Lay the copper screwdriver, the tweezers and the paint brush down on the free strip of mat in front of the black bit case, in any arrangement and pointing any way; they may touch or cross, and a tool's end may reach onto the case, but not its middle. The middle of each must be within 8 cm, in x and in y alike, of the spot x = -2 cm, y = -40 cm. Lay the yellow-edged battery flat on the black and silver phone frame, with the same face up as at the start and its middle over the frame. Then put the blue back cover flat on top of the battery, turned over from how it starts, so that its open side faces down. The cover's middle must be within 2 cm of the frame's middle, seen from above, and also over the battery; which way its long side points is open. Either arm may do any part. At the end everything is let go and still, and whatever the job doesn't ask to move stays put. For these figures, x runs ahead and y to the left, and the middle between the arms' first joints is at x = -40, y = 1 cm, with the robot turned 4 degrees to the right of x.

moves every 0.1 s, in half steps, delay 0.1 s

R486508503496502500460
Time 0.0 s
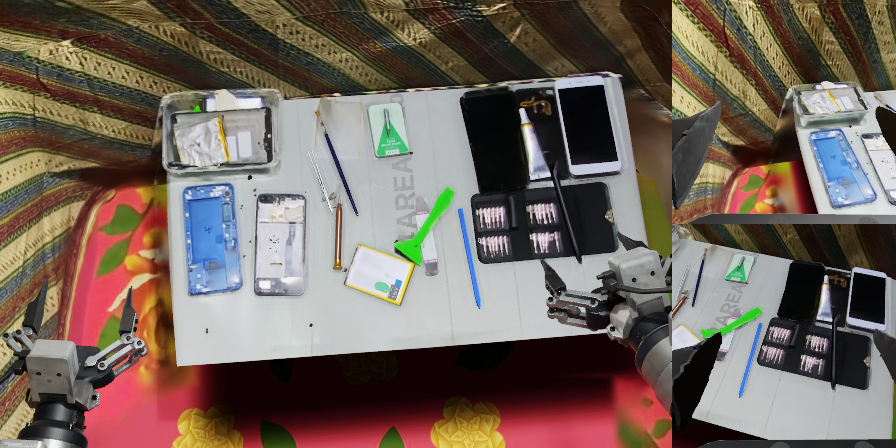C572 R567742320473559576594499535092e611694177 L427740310504529596600502495092e418716147

R475518508492504499460
R437536517486506499460e520518573
R412550523480510498460e540506623
R390564525474510496467
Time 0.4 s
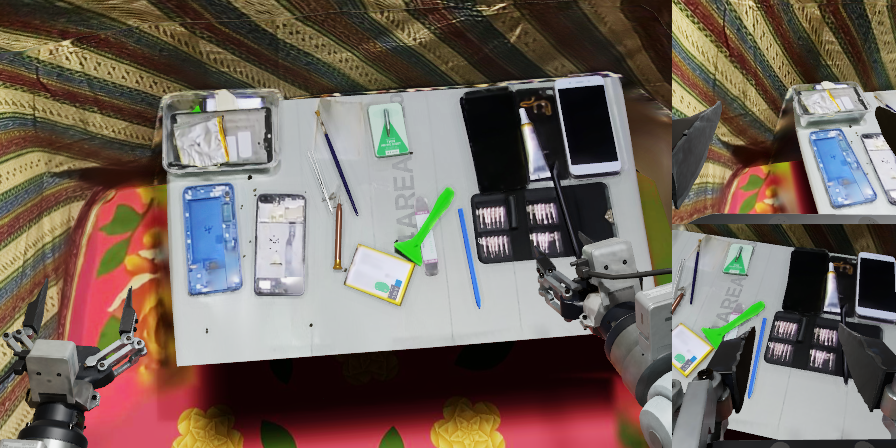C572 R560748322478566572596501528048e612698187 L427740310504529596600502495092e418716147

R380570530469510495479
R378572534469512495491e470544695
R381572536471512492500
R379570540471512494500
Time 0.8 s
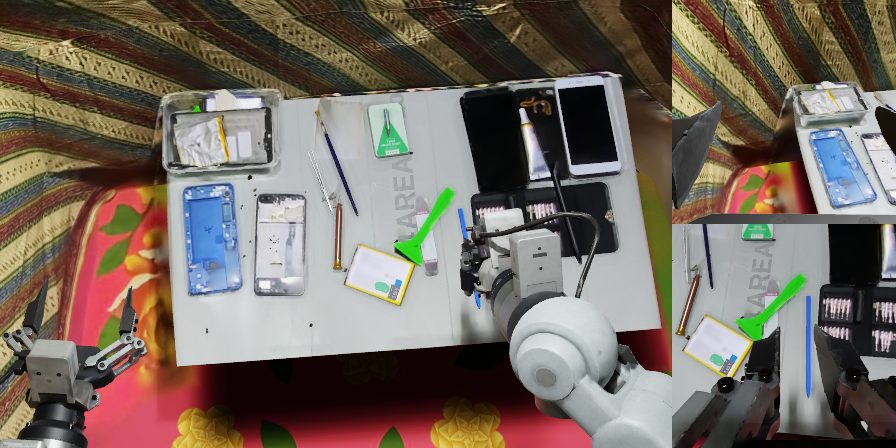C572 R540760327486579560598504518021e613703218 L427740310504529596600502495092e418716147

R379574538472514496500e379564635
R387576540472516496500
R389582535470516497500
R406586532472514496500e379514592
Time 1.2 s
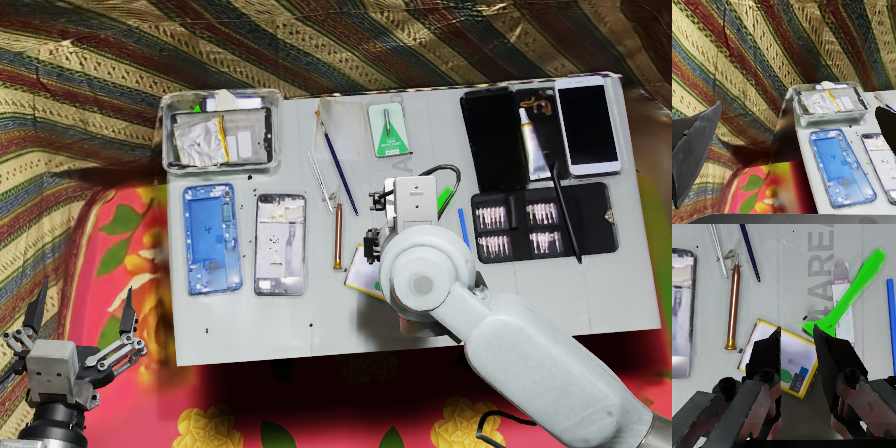C572 R513777334494591540600504506021e586717248 L427740310504529596600502495092e418716147

R422588527473514494500e399492585
R457566520483508493500
R475544510494504497500
R496524504e496488518
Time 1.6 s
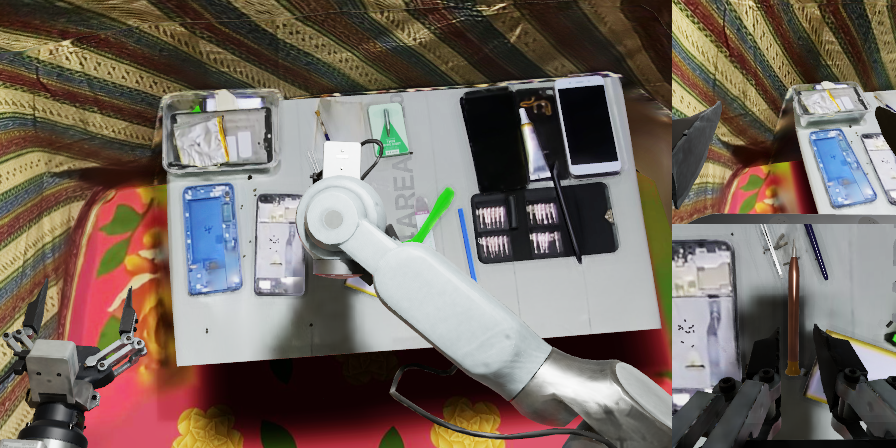C572 R498791339499596527600502498021e567719261 L427740310504529596600502495092e418716147

R496508500e505486516
R504498506
R504500502
hold
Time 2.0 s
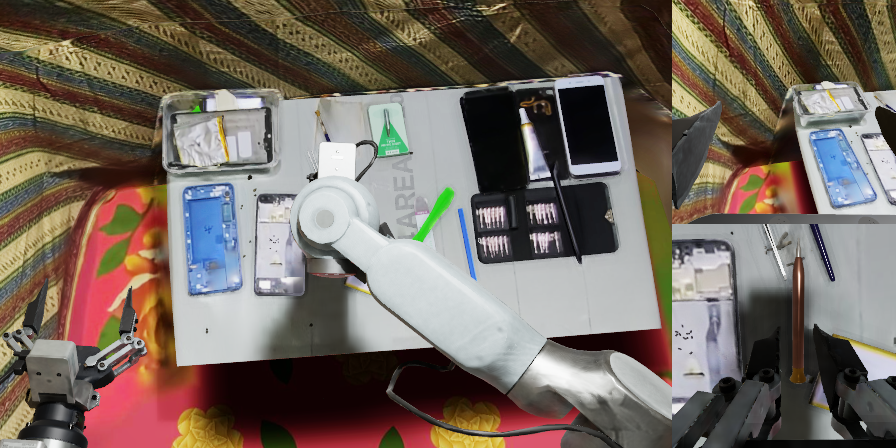C572 R497793339499596527600502498021e567717263 L427740310504529596600502495092e418716147

hold
hold
R500506502
R500512504
R500512504e512476523
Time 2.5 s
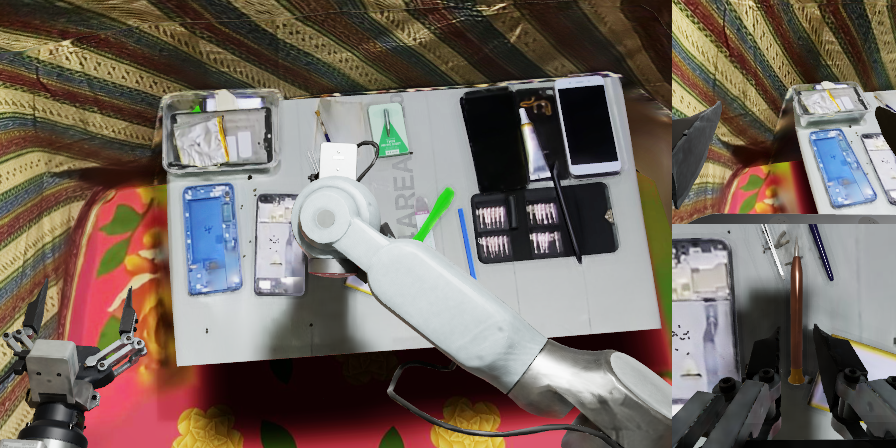C572 R498794339499596527600501497021e567717264 L427740310504529596600502495092e418716147

R498510502e516470529
R507510507
R504510504
R502512502e508476521
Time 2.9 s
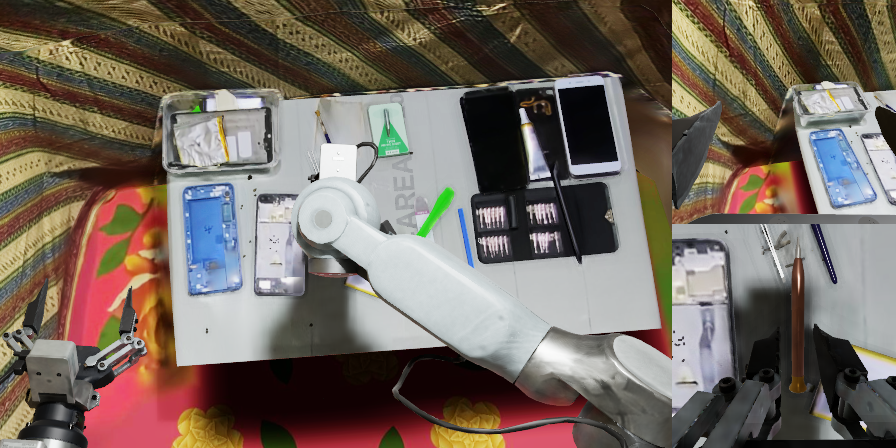C572 R498796340499596527600501497021e569713267 L427740310504529596600502495092e418716147

R498512504e508470527
R507508507
R504510504
R500514502
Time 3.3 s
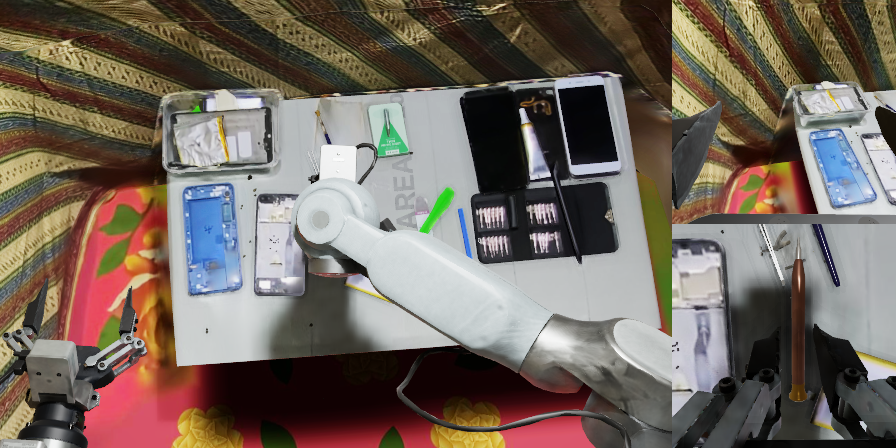C572 R498798340499596527600501497021e570709271 L427740310504529596600502495092e418716147

R500512502e502480520
R498510500e504474522
R504504506
R504508502
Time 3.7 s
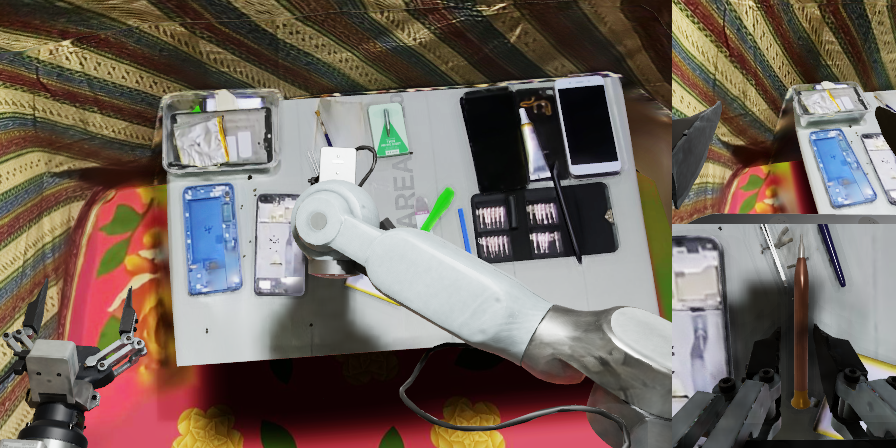C572 R498800341499596527600502497021e570707273 L427740310504529596600502495092e418716147

R500508498
R500508498e499488510
R498510498e499486512
R502512498
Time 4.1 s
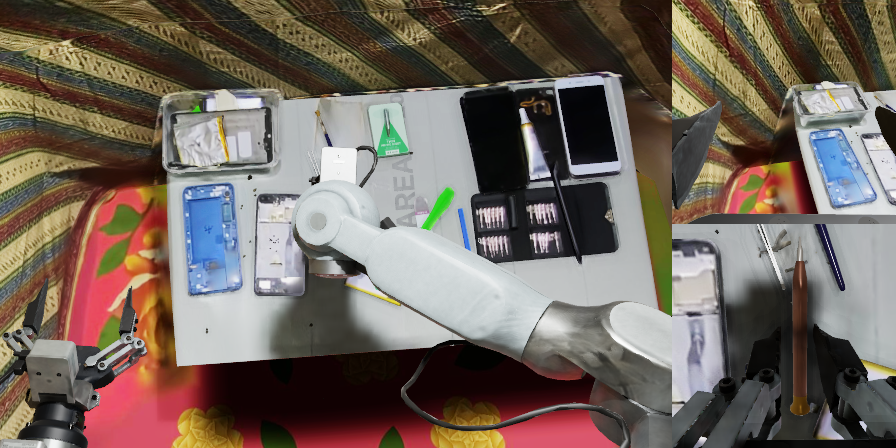C572 R497801341499596527600502497021e570706274 L427740310504529596600502495092e418716147

R500500500
R500500500500500500500
hold
hold
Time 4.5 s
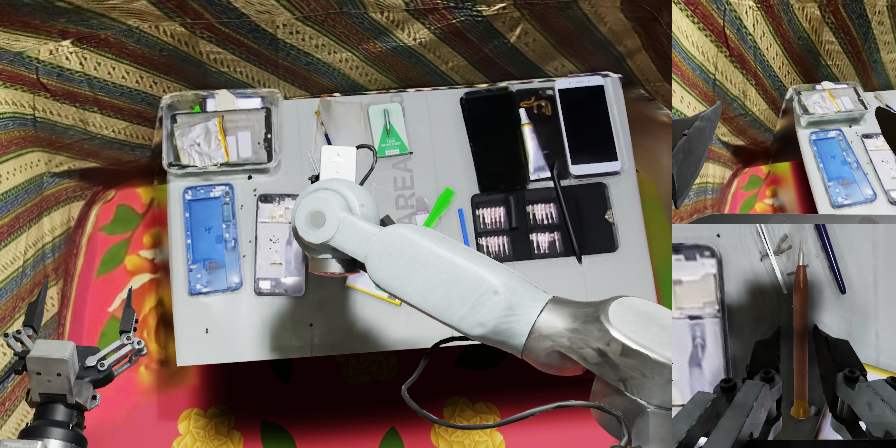C572 R497801342499596527600502497020e570705275 L427740310504529596600502495092e418716147

hold
R501504494500500500492
R501504490498498498492
R501504492498498498482
R498504494498498500486
R496500496498500500492
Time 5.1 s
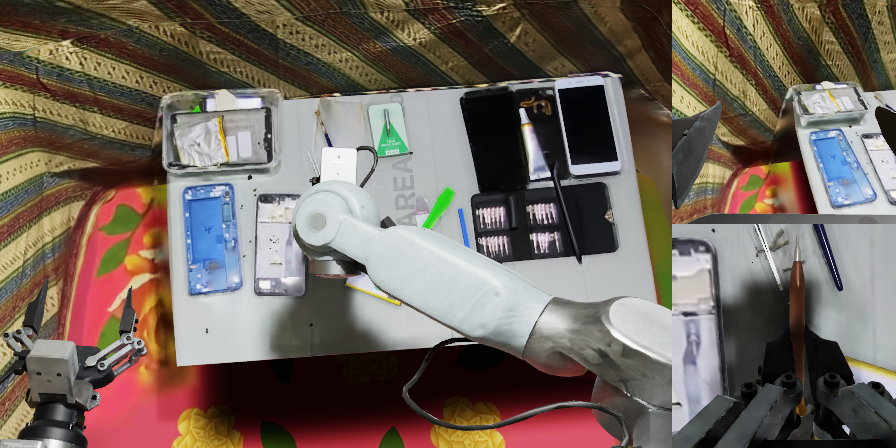C572 R498801341500596527600501498009e570704275 L427740310504529596600502495092e418716147

R496496496498500500493e503486512
R496482496500500500493e507480513
R500470500
R498466502
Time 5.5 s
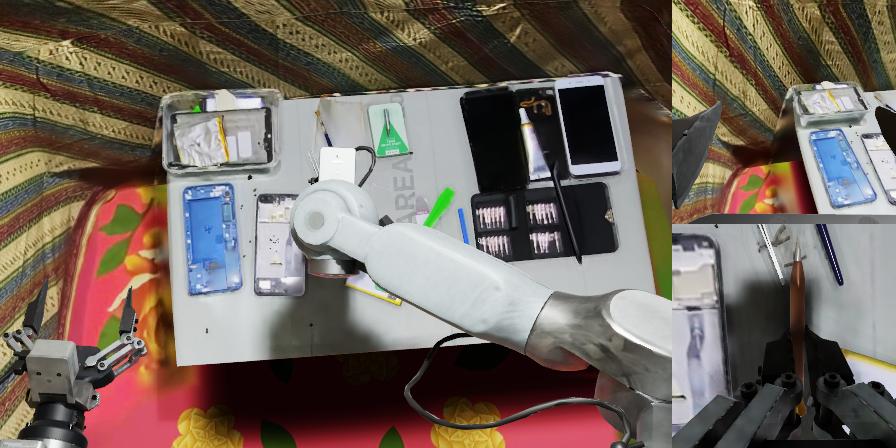C572 R498799340500596526600501497009e571702276 L427740310504529596600502495092e418716147

R496468502
R496478504
R496490502
hold
